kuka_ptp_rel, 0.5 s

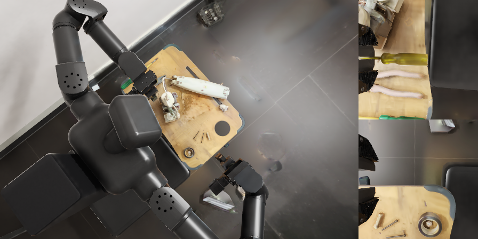R joints -86 -85 110 -119 47 -47 39, 264 -299 109, 0 20 -98, -4 98 20, 25. L joints -78 64 -111 -145 -35 -1 -78, 205 154 132, 0 -1 -100, -4 100 -1, 4. Camera 126 -145 1460, 8 9 -99, 77 -64 0

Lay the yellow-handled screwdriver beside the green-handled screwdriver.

L: PTP_REL {A1 -1.55, A2 4.98, A3 -1.03, A4 8.70, A5 -1.47, A6 -11.69, A7 7.06}
L: GRIP(0.0)
